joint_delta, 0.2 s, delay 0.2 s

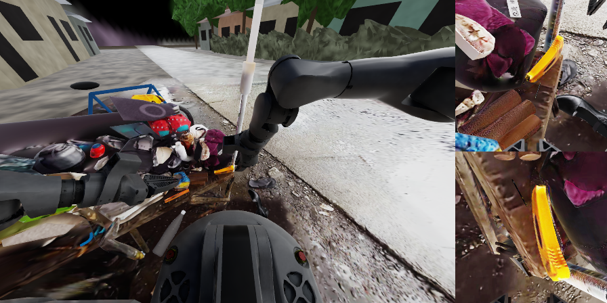R joints 47 -39 -91 -132 82 -79 -5, 438 -13 534, 32 18 -93, 94 3 33, 24. L joints 99 36 -59 -158 -42 62 -47, 332 229 565, 57 -52 -64, -68 -74 0, 6. Base. Camera 47 25 966, 75 1 -66, 1 -100 0

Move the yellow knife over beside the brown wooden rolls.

R615629379616379582718501 L504501497500495499502501 B500500500
